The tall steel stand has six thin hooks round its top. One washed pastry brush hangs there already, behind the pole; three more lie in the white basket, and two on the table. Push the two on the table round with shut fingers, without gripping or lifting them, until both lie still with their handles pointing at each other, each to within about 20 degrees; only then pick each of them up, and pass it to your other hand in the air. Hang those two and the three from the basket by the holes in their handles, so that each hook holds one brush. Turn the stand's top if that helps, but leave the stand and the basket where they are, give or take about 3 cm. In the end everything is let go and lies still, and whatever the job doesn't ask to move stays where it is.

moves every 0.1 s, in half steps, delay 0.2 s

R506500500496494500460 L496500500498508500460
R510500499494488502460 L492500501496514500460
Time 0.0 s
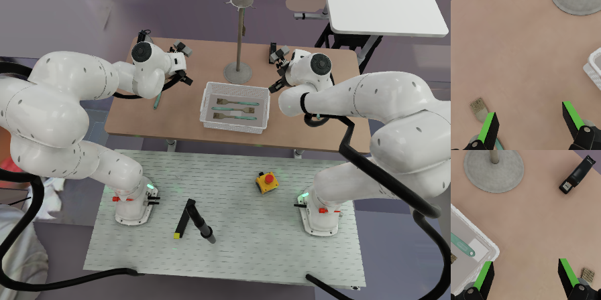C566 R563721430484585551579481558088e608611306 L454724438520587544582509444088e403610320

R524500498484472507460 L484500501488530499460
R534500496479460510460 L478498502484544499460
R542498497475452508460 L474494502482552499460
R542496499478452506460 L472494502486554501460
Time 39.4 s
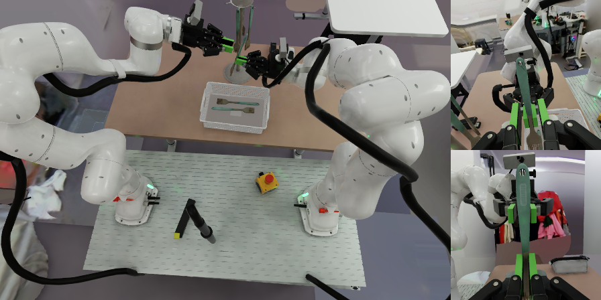C566 R514677422404475507507500600009e597614329 L512663422596526492492500400027e377617338

L530510502
L516504503
L512504503
L506502504
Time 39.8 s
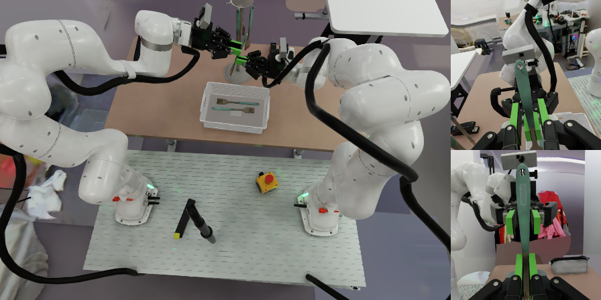C566 R514677422404475507507500600009e597614329 L518666422596526492492501400027e382616340

L504500502
hold
hold
hold
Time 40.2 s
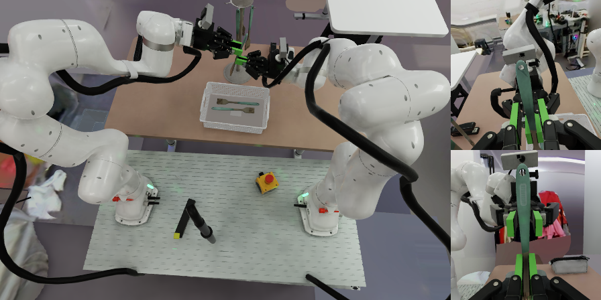C566 R514677422404475507507500600009e597614329 L518666422596526493492501400027e383615340

L500500502502498500473
L500500502502498500473
L500500500500500500476
L500500500500500500486
L500502500500500500488
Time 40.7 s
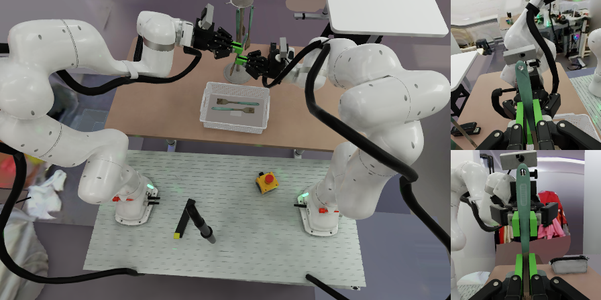C566 R514677422404474507507500600009e597614329 L519666422596526493493501400013e383615340

L500502500500500500488
L500502500500500500488
R502500498500500500518
R504500498500500498518
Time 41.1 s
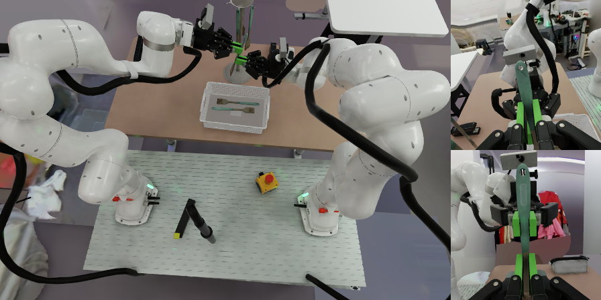C566 R514677422404474507507500600009e598614329 L519666422596526493493501400013e383615340

R532510498499500480518 L498500500
R558518498497500462510
R564518495497502452500 L482492501
R545526489496500448500 L466488502
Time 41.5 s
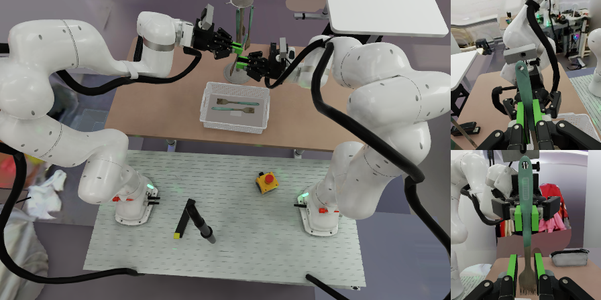C566 R519680421401489507507500600027e608614327 L518666422596526493493501400013e382615340

R503554480494498442500 L429484521498492506490
R487554485494500442500 L406484537497484512490
R491548487496502444500 L391480550497476518490
R497544486496500446500 L389482552497474520490
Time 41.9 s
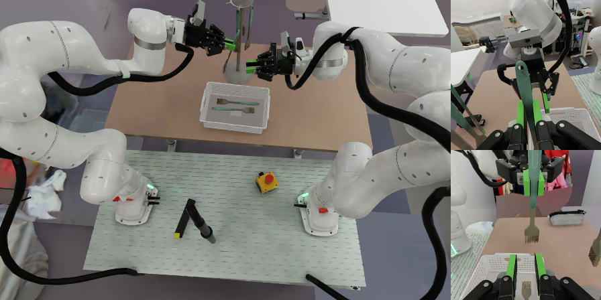C566 R523689419404527507507500600028e627614319 L506664428596529499499500400013e377616336

R497548486494500446500 L411484573498472522490
R495550488494502444500 L432482589498472522490
R493550488496502442500 L471486604497474520490
R495546488496500444500 L494490605495476518490
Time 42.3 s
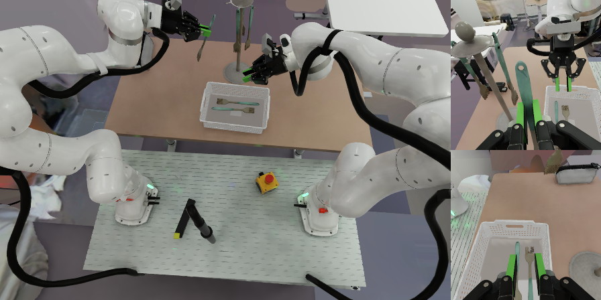C566 R522699416422562505507500600028e622612316 L486660443589542517519500402013e376616329

R499546490496502444500 L521500567497486510490
R499546490496502444500 L534506532498496504490
R495546488496502444500 L535506508
R497546490496502444500 L525506514
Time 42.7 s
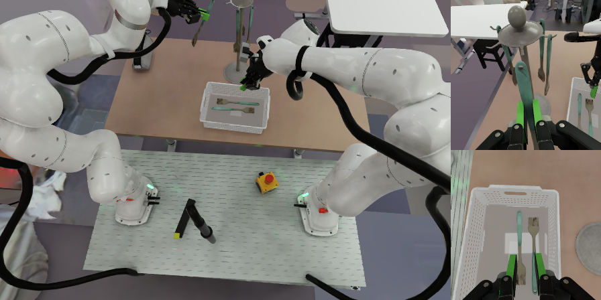C566 R521709412453588503506500600028e611611317 L489660456583550525529500404013e389612332

R498542494498502446500 L521502511
R496538494498500448500 L515502507
R498526496497500464500 L504500504
R498514500498502478500 L500498502
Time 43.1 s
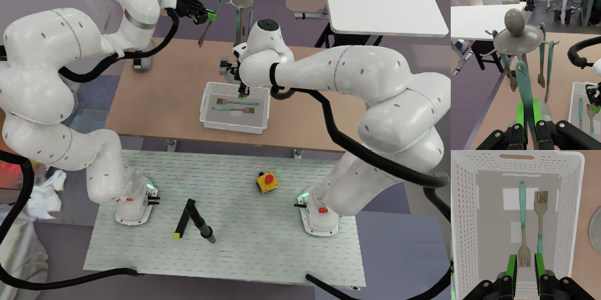C566 R520719410490600501505500600028e599612322 L494661458583550525529500404013e393612334

R502502502499502492500
hold
hold
hold
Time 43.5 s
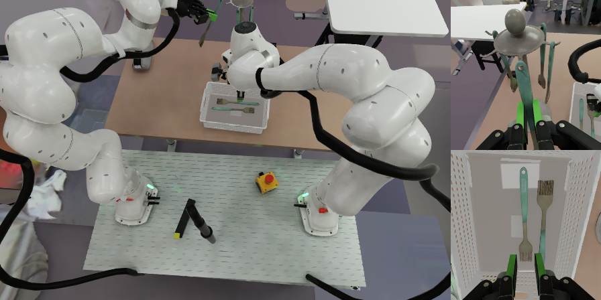C566 R520721409500600500506500600028e592614325 L493661458583550525529500404013e394612334

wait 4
R478522500 L502502502
R454546501502502500500 L504504504
R438576502 L506508504
R440584504 L510510505
R454574505 L510510505
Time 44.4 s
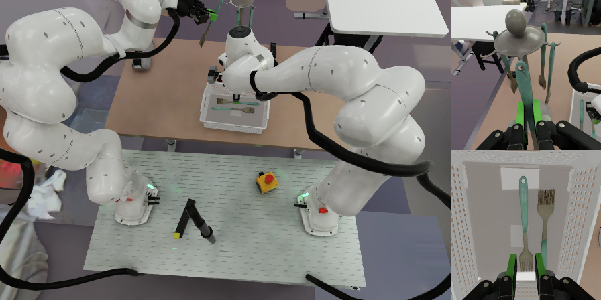C566 R513729409501600501507499600028e587616328 L494661459583550525529500404013e395612335

R462564505 L511510507
R478540502 L510510505
R492524501 L510508505502502498490
R500506500 L512508505503502490490
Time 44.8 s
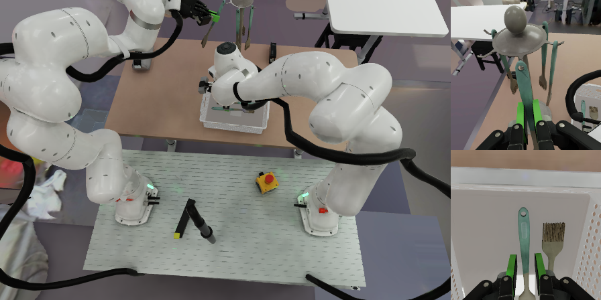C566 R505744410501600501507499600028e577621333 L496663459583550525529500404013e397612336

R500506498 L514508505505502482490
R498504498 L514508505506500477490
L514506505508500477490
L512506505507500481490
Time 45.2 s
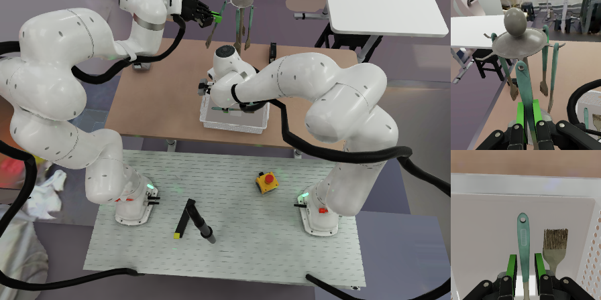C566 R505745410501600501507499600028e576622334 L499664460588539526529500404013e400612337

L510504503505500486490
L508502503503500492490
L504502502502500494490
hold
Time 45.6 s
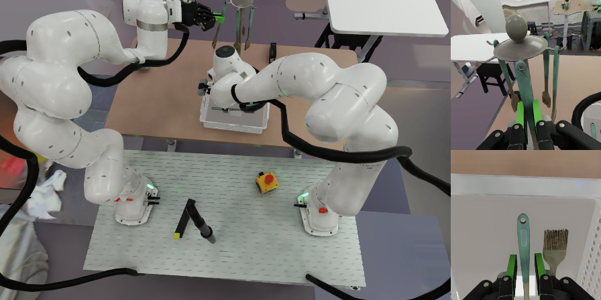C566 R505745410501600501507499600028e575622334 L501665461592529528529501404013e401612338

hold
hold
hold
R500502500500500500473 L500502500500502500515
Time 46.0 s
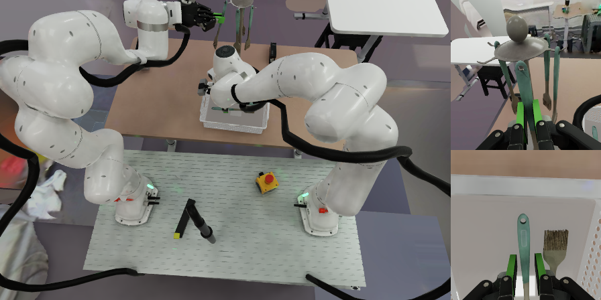C566 R505745410501600501507499600028e575622334 L501665461592527528529500404013e402612338

R500502500500500500473 L500502500500502500515
R502502498500500500475 L498500500500500500515
R502502498498500500484 L498500500500500500506
R502490498498500500488 L483496493497500512500
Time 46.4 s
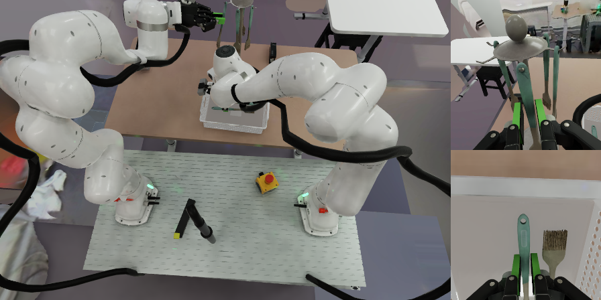C566 R505745411500600501507499600013e576622334 L501665461592527527528500404028e402612338

R502476498500500500488 L469492488494500525500
R500430498500500500488 L451478484489498537500
R502388500 L445476482485496543500
R508366501500502500490 L463446487485482537500
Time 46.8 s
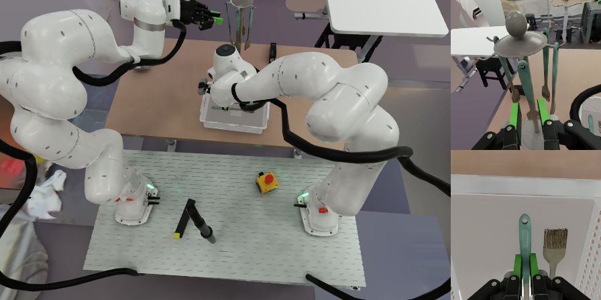C566 R505740410500600500507500600013e578620332 L496663460587541527529501404028e397612336

R514372505502504502490 L483410493488468527500
R543396517503508518490 L518416475493460519500
R537442515501506516490 L518464475495474512500
R560452520502506524490 L526474466497474508500
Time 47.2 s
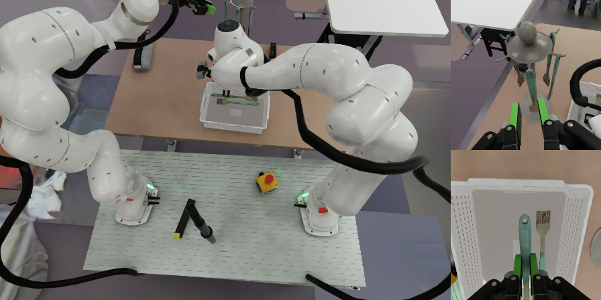C566 R507714411495600501510499599013e588616327 L492648457570561537547499411028e392611329

R523474508503504514490 L509482481496478504500
R556448520506508526490 L541476461497472508500
R543466511503506518490 L538496469494478504500
R566452525504510530490 L553496462497472508500
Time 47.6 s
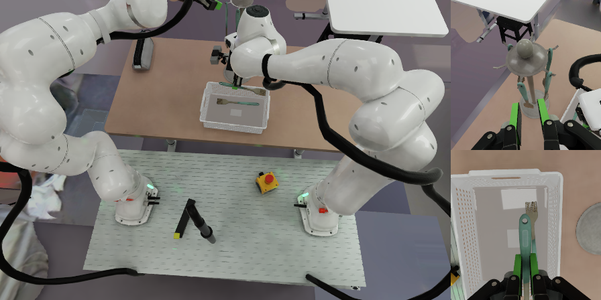C566 R516706414482598503515500599013e599612321 L498644450561565545560499420028e394611323

R535472511501506518490 L536494473496478506500
R560452524506508528490 L563492477495470508500
R535470510505506518490 L546496495494478504500
R562450524508510529490 L574496495495470508500
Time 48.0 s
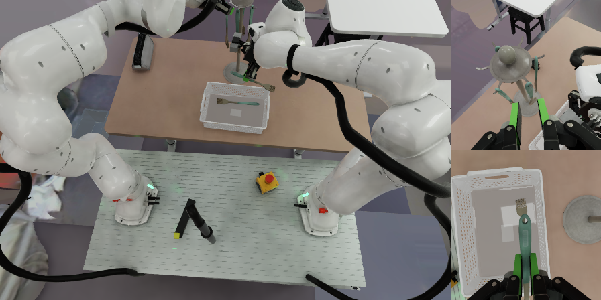C566 R527699419466594507521500598013e610611315 L508643443550569553574498432028e401610321

R574440531509512535490 L585494514490460507500
R598420551513516545490 L611486532489452511500
R592422553513514545490 L586490578489454509500
R571426565515514543490 L546490603488456507500
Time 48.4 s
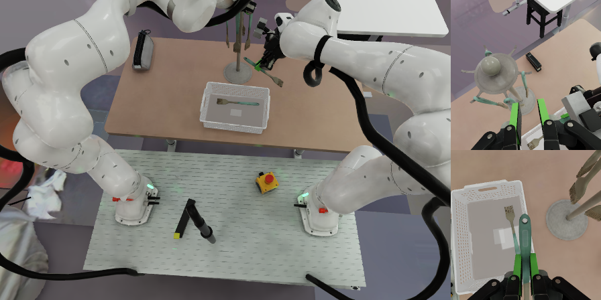C566 R543686427445582517530500595013e621612309 L527642444532575558588499453028e414613330

R537462543508508525490 L515488569494474504500
R539456543510506525490 L513490537496486502500
R548438557514510533490 L504494532496486502500
R562438560514512533490 L500496532496488502500
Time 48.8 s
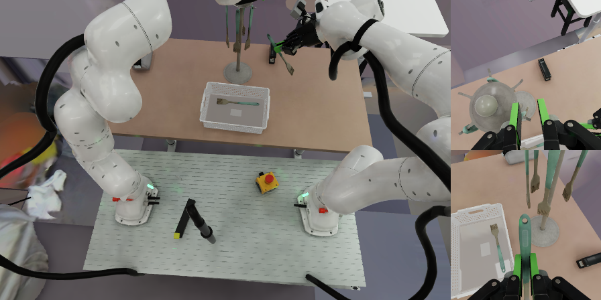C566 R553676436430566528537500593013e631614306 L533641459517579559596499473028e432621348

R541462533508506524490 L509500515
R503482514503502510490 L502496494
R501494510 L494494494
L496502500
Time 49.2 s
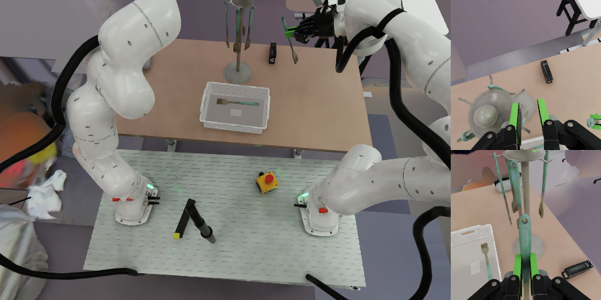C566 R562666445422550537543500590013e635615307 L534641463514580559597500478028e436624351

L500504502
hold
hold
hold
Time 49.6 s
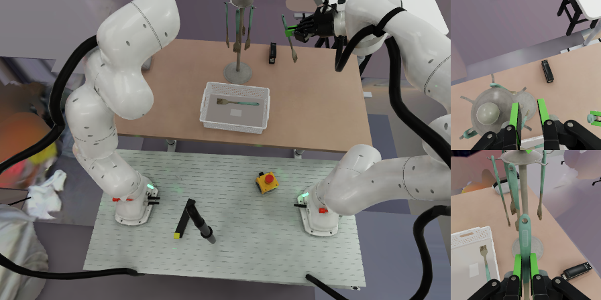C566 R562667445422550537543501590013e635615307 L534641463513580559598500478028e436624351

hold
hold
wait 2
L498512500500500500472
L498524500500500500472
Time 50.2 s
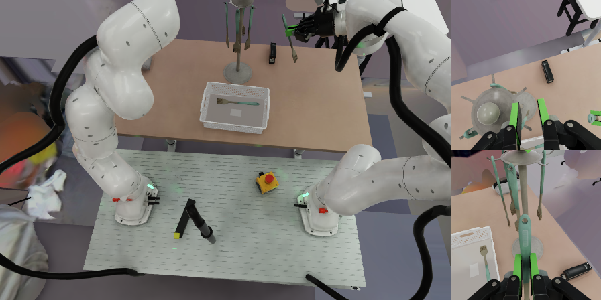C566 R563666446422550537543501590013e635615307 L534641463513580559598500478028e436623351

L498540498502500500476
L498546498502500500486
L495542490
L495534486
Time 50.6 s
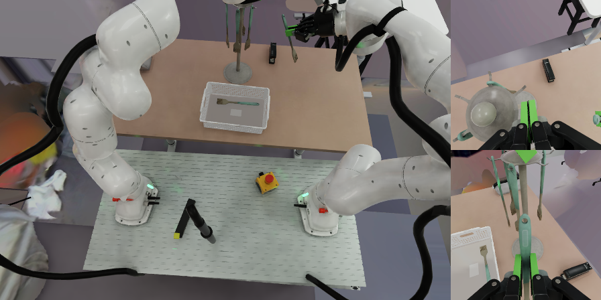C566 R563666446422550537543501590013e635615307 L533648462512580559598501478000e434622349

L488516477500502498500
L484506469500504498500
L473500464500512498500
L467502462500520500500
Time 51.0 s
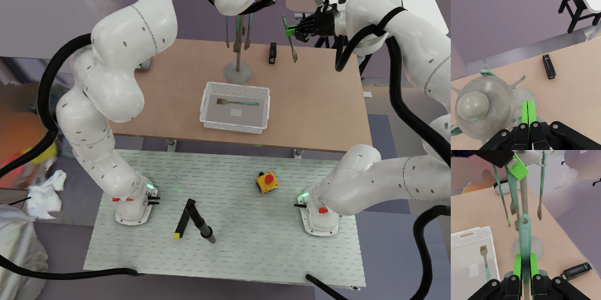C566 R563666446422550537543501590013e635615307 L531652458513580559597500478000e429619345

L458506469498524500500
L454504473498524498500
L453504481498524498500
L449504490500524498500
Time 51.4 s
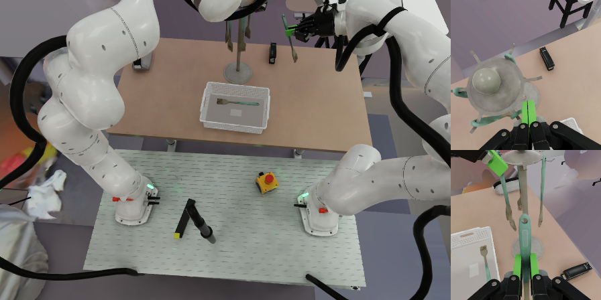C566 R563666446422550537543501590013e635615307 L524652452522580556593501463000e420614337

L450504500500524498500
L452502507500526498500
L455502517500526500500
L458500525500524498500
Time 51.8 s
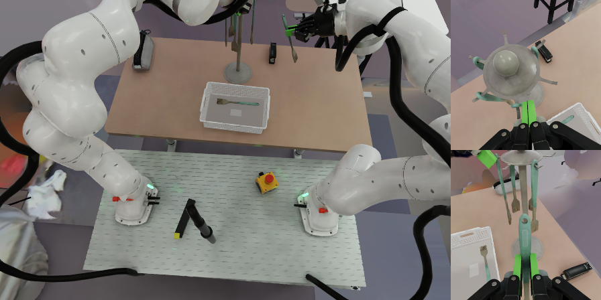C566 R563666446422550537543501590013e635615307 L513652452531580552585501448000e413612331

L464502535500524498500
L469502538500526498500
L481500543500524500500
L487500545498522500500
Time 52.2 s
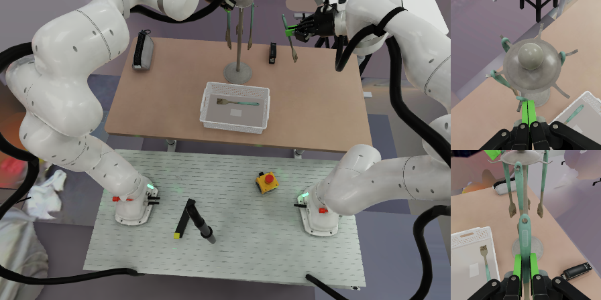C566 R563666446422550537543501590013e635615307 L505652458540580545575501433000e411612332

L496496534498516500500
L500494524500512498500
L502472506
L502456498500500498500
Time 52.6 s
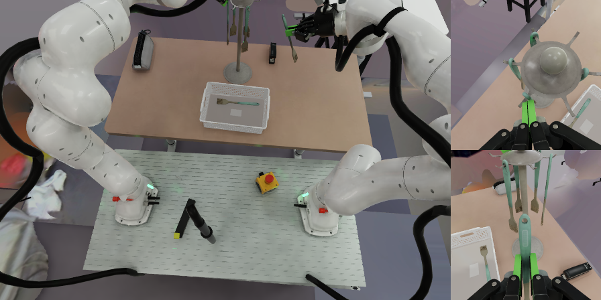C566 R563666446422550537543501590013e635615307 L503652465545580540566501425000e413612336

L500434496
L498428496
L500456500
L500488504
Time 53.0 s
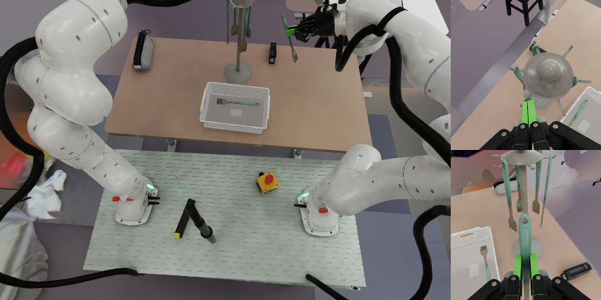C566 R563666446422550537543501590013e635615307 L503640465546579540566500425000e414613337

L502510506
hold
hold
hold
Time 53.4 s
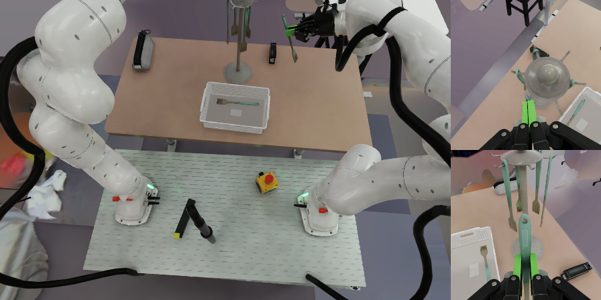C566 R563666446422550537543501590012e635615307 L503639465545580540566500425000e414613338

hold
hold
R484478531500482500490 L483500489500500500527
R469458564500464500490 L468500476500500500527
R458448589500456498490 L438506450498502502524
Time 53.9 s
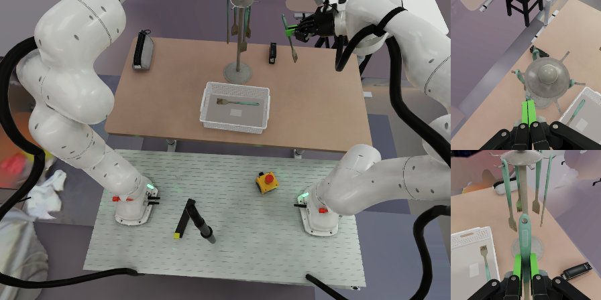C566 R562665446420550534539500592013e628615313 L502639465545580540566500425003e412612335

R467466577500468498490 L423514433498504502514
R473478544502478500490 L449514454
R477492520504488502490 L479542453494512506500
R466498506 L500576444489522513500
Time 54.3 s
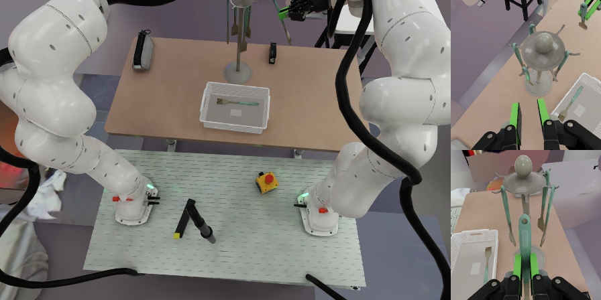C566 R554658460415552514516501599013e606614330 L489640454545581539565500424028e406611327

R464504505 L503602428485528517500
R466510506 L505598425489530519500
R478508508 L519604434489530521500
R486504505 L526608444489530521500
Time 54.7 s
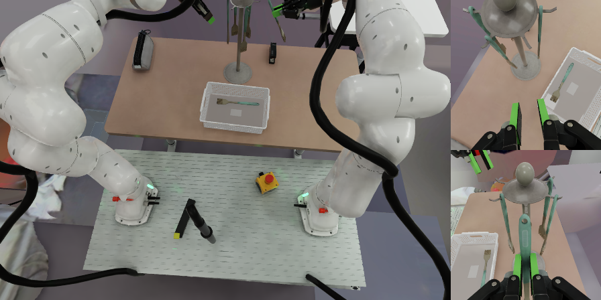C566 R548659461415551512514500599013e597616334 L490658440540589523549500413028e403610323

R492500505 L533608454490530523500
R496498502 L539606459492528523500
R498500502 L545608463494528523500
L546608465496530522500
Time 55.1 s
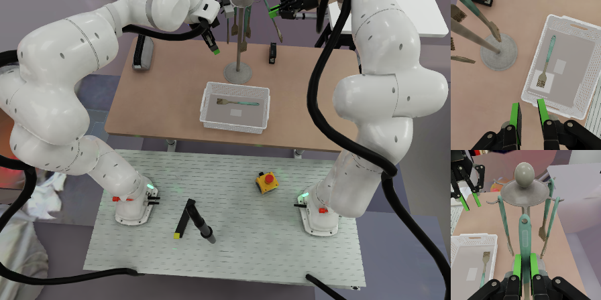C566 R546659461415551512514500599013e596616334 L496681429529595508528500404028e407611326

L544608469498530524500
L548608466498528524500
L546604469500526524500
L544598471502528522500
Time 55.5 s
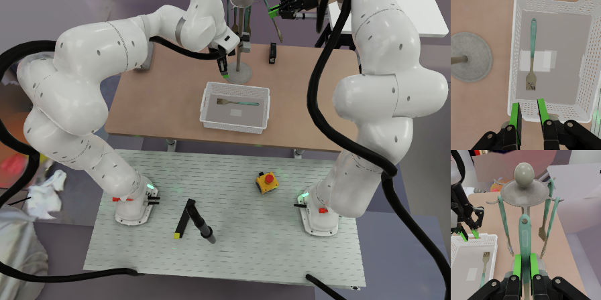C566 R546659461415551512514500599013e596616334 L506705421513599501506500400028e417613334

L531570480501520516500
L521544488501512510500
L504512502500504504500
hold
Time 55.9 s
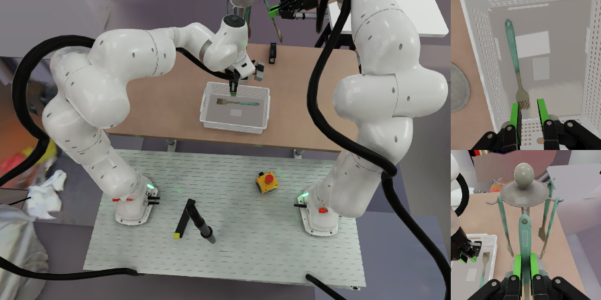C566 R546659461415550512514500599013e596616334 L512721416501600500491500400028e425616341

hold
hold
hold
hold
hold
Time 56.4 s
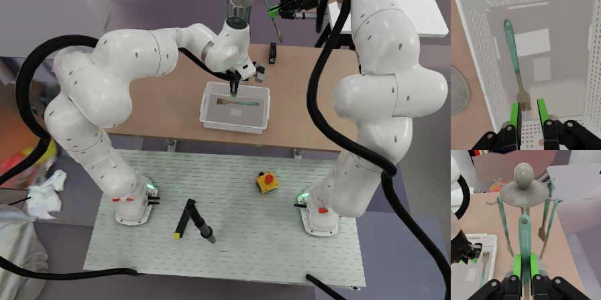C566 R546659462415550512514500599013e596616334 L512721416500600500491500400028e426616341

hold
R498500500 L504504498500500500540
R496502500 L508508497500500500540
R492504503 L514516493500500500540
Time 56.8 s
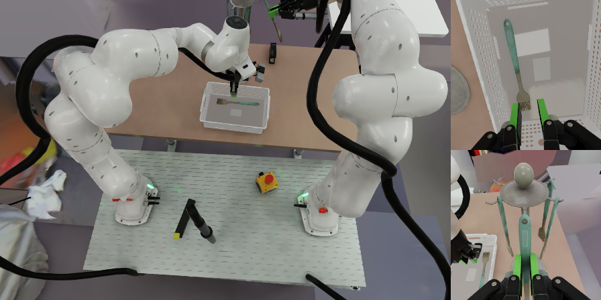C566 R546659462415550512514500599013e596616335 L513721416500600500491500400030e427617341

R490506503498500502490 L519522489502500500538
R488508503 L523528486502500500528
R490508501 L525532486502500500519
R490508501 L535554491500500500508
